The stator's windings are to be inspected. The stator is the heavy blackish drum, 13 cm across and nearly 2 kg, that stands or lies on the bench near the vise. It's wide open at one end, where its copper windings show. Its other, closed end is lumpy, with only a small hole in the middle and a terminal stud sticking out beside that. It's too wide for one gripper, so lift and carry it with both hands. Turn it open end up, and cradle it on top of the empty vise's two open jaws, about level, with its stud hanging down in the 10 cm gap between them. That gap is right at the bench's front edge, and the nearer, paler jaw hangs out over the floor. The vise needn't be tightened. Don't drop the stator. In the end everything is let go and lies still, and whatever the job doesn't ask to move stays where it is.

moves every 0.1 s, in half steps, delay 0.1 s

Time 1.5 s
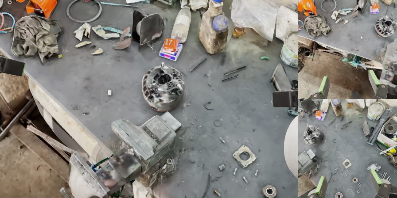C558 R574654350490585552599504512088e568575202 L428654369519585549595496469081e399575224

R474530566505480506500 L545530547504514494491
R487522546504490505500 L527520538503508496500
R485514538504488505500 L525514530505508496487
R478518542505482506500 L534518530506512493486
R468534564506480508500 L547534544506514493489
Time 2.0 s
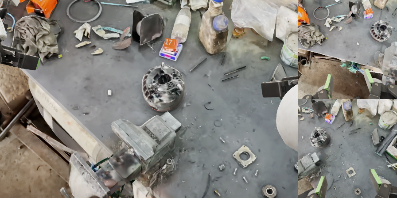C558 R568659361480582553596507526088e572573215 L436659377527582550592494460062e399573236

R485524547504488503500 L527524534503508496500
R482520537504488505500 L528516527505510496485
R477522540505482506500 L535518528506514493485
R467536557506478508500 L549536539506516493488
R480524543504486503500 L530526530505508497500
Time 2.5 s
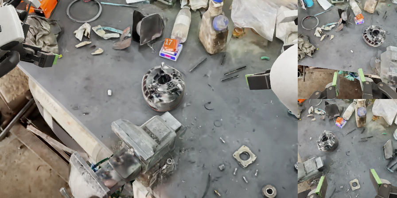C558 R562667372468579552591510541088e571573231 L446667385537579549586491450042e400572249

R478520537504486505500 L529518524505510496484
R475526536506480508500 L534524521506514493484
R468536553506476508500 L549536532506516490487
R465540557507476506500 L552540535508516494481
R463536548508474507500 L549536530507518492484
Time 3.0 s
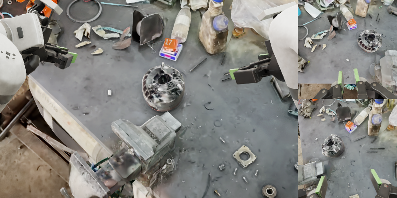C558 R554675384455575548581512557088e558576249 L456675391546575548579490439025e410573262

R474530539507478510500 L537528522506516493484
R471534538506478508500 L539532521507516492482
R463536539509472509500 L545534521509520491491
R471530532506480508500 L535530517506514493492
R476532533506478508500 L535534517506514493500
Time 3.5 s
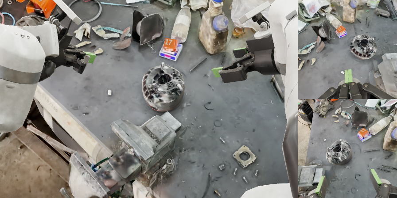C558 R545685393440569541565513575088e547585267 L467684396558569544567490427000e422577272

R464532532511470508500 L544532514509522491500
R462546536510466511500 L545544516510524489500
R470550534507466510500 L543546517508524489500
R468534526510466511500 L541534512510524489500
R471530523510466511500 L535534508509524491500
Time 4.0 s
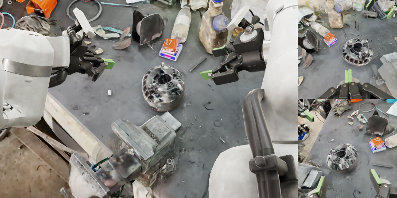C558 R536695400425561526540511591088e546599284 L479694399571561535550491414000e431584282

R475534516510466511500 L530534508509524491500
R475532518507466510500 L530532508508524489500
R480528514507466510500 L525530506510522489500
R483526510509464509500 L522528505510524489500
R486524507509466509500 L520524504508524489500
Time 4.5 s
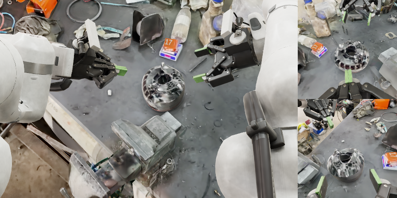C558 R529703403415552505509505599088e552616297 L486702399583552522529495404000e436593292

R489522505506472508500 L513522505506522490500
R491516504504480505500 L510516502506516493500
R495512503504490503500 L510512502505510496500
R495510503 L510512502502506499500
R496512500500498500500 L507514501502504499500
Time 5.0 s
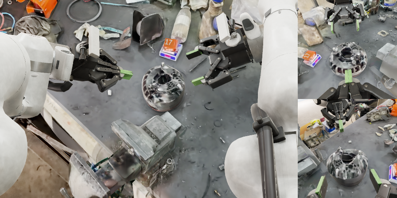C558 R527708404412547492491500600088e558630303 L489707400588545512514499401000e437600300

R496516500 L505514502501504497500
R494514501500496500500 L505512502501504497500
R496510500 L506512504
R498504501 L504506503
R503500501
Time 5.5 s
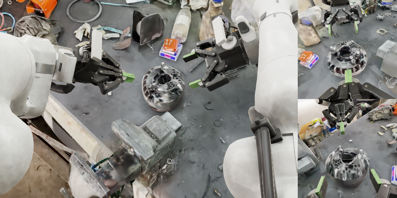C558 R525711404412547490489500599088e558633304 L491710400589545510511500401000e437603302

hold
hold
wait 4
R503496501 L503504501
R504490500 L504508500
R503512501 L504526500
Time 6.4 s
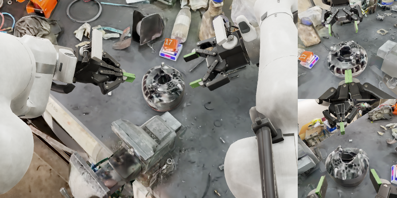C558 R526711404412547490489500599088e559633304 L491710400589544510511500401000e437603303

R499536498 L503542501
R494556501 L504552503
R494552501 L506550504
R493540503 L508542503
R493538503 L508540503
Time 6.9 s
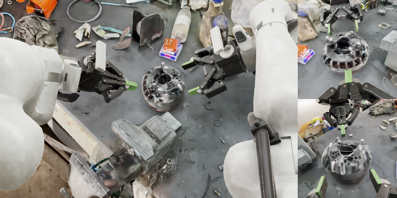C558 R525721404413547489488501599088e559638305 L492721400589544510511500401000e439609307

R490532502 L508532503
R492524502 L508524503
R492512502 L508514503
R492508502 L508508503
R492504502 L508504503
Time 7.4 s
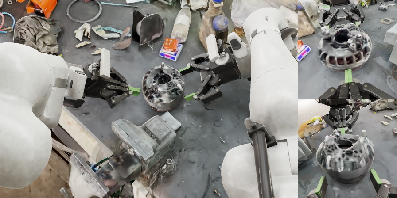C558 R523727404412547489488501599088e559642306 L494728400589544510511500401000e440614309

R492502502 L507502501
R492500502 L505500502
R492500502 L507500501
R493500499 L512500501
R491498500 L513498500
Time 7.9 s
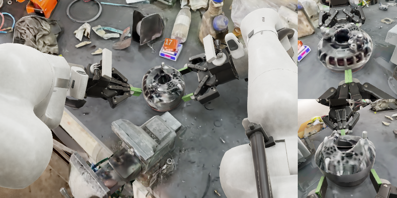C558 R521728404412547489488500599088e558643306 L495728401589544510511500401000e440614309

R491498500 L515498499499502498500
R486500498 L517496499
R483500497 L520494500
R479500497499498503500 L521494499
R477500498 L523494498
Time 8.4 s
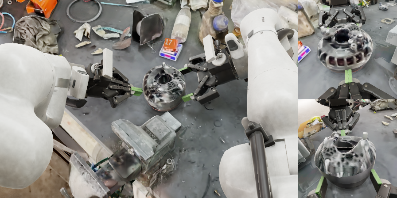C558 R521728404413547490489500599088e558642306 L496728401589544510511500401000e440615309

R474500497 L528492498
R472498498 L528490498
R471496496 L529488500501502497500
R472490498 L529484500
R471484498 L529480500
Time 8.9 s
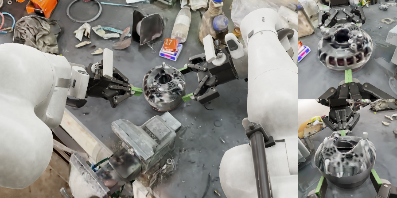C558 R521728404413547489488500599088e558642306 L496728401589544510511500401000e440615309

R471474498 L529470502
R471464498 L529462500
R470456497501498506500 L530452499
R470454497501498506500 L530452497
R469466495499498507500 L529464495
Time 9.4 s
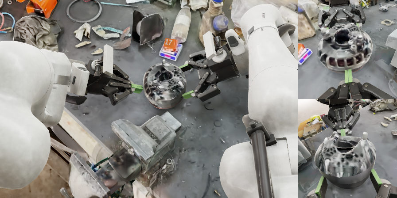C558 R522725404413549490489500599088e558640306 L496725401589545510511500401001e440613309

R469476495499498507500 L527476496
R467482496499498507500 L528480498
R468480498499498507500 L529478500
R469480499499498507500 L529478500
R469480499499498507500 L529478500
R470480497499498507500 L529478500
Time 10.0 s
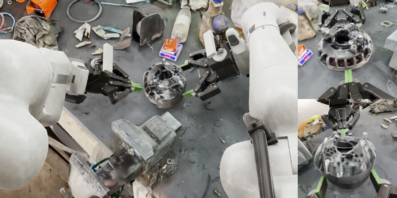C558 R522724404413548490488500599088e558638305 L496724401589545510511500401001e440611308

R470478497498498505500 L529478500
R470478497498498505500 L529478500
R470474497499498507500 L529474500
R470470497501498506500 L529468500
R470460497499498507500 L528460498502502495500
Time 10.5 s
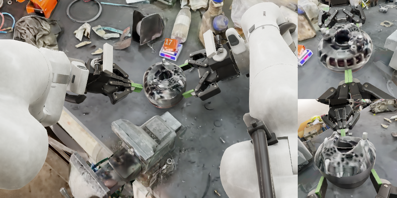C558 R522723404413549490488500599088e558638305 L496724401589545510511500401001e440611308

R469456495499498507500 L527454496501502493500
R465452492499498507500 L525450492499502494500
R466448489500498509500 L525446492499502494500
R466442489498498510500 L524442491500502491500
R465442488497498512500 L526440490502502490500
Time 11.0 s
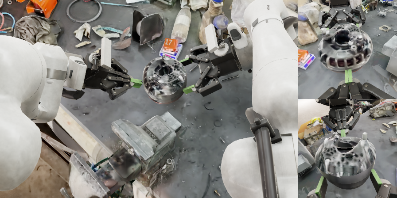C558 R521716403413547490489500599088e558634304 L496717401589544510511500401001e438607306

R465444486497498512500 L524444486501502488500
R465444486499498512500 L523442487499502489500
R500500500500500500500 L500500500500500500500
R500500500500500500500 L500500500500500500500
R488492494499498507500 L496520495
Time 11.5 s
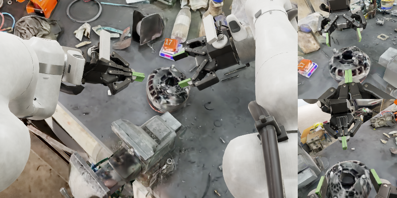C558 R518708402410543489488500599088e557628303 L496710400591541510511501401001e436603303

R479478499 L510492498
L501494502
R503508496
hold
hold
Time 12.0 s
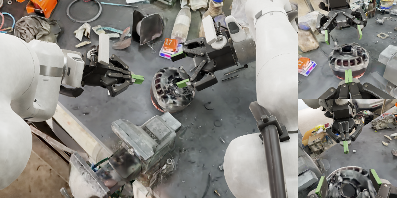C558 R516707401410541488487500599088e558629303 L497711399591539509510500401001e436605304

hold
hold
hold
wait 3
R503492501501500497500 L496500500493498499500
R505486502500500496500 L491498500486494498500
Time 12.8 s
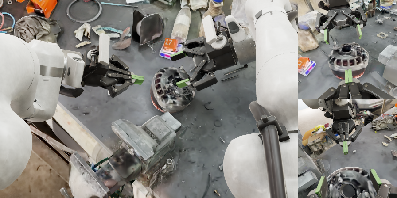C558 R516706401410541488487500599088e557628303 L497711399591540509511499401001e436604304

R506484499500502491500 L489498501475492499500
R506490499500502491500 L491498500468488498500
R504492498500504491500 L496500502465488497514
R506492499499502489500 L499502503467488496511
R509492500501502488492 L502504504467488496519
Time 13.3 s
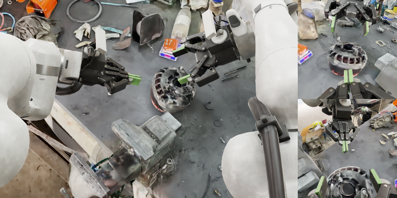C558 R517703402412547490489500599088e556623301 L495711399591541508520473406008e435604305

R507490501501502488492 L502506504465488497511
R509494500500504491482 L504508503465488497522
R508494498500504491488 L504508505465488497513
R509496500500502491478 L504508505464488495524
R509496500499502489487 L507508506466488494516
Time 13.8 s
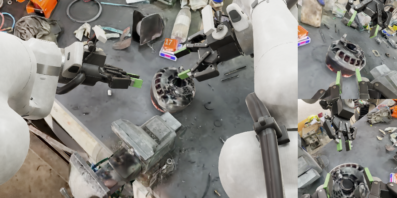C558 R519700402416554493492500600067e553618299 L495713399591541506530444423034e435606306

R510496502499502489476 L507508506467488496525
R512496501499502489485 L509510505465488497519
R512496501499502489476 L509510505465488497522
R512500501500504491483 L510510506467488496513
R512500503502504490478 L509508505467488496524
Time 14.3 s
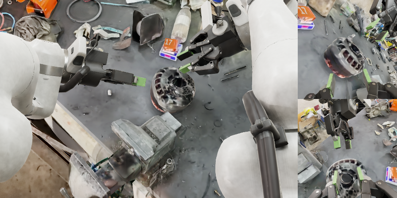C558 R522699403421561495494500600036e552615297 L497715400592539504536422449065e435609308

R512500503501502488487 L512508506465488497516
R512500503499502489476 L509510505465488497516
R512502503499502489485 L510510506465488497510
R515504504500502491482 L509508505467488496500
R512502503500502491489 L511506504467488496500
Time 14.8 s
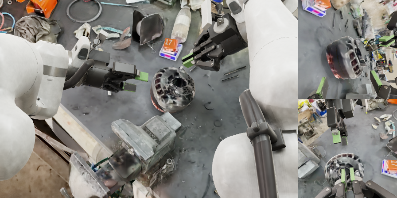C558 R526699404427568498497500600008e550613296 L499717400592538503538409482087e435611310

R509504500499502494500 L508506503480494496500
R509504500 L506504504489496496500
R512504503500500496500 L508506503488496497500
R513504505 L508504503490496498500
R506502504 L504502505
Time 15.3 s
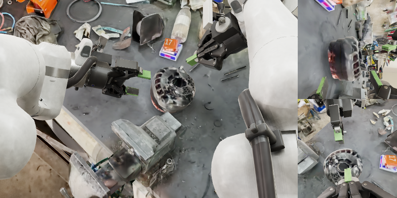C558 R528699405430571499498500600000e550612295 L501719400593537502537407500087e435613311

L500502504
hold
hold
hold
hold
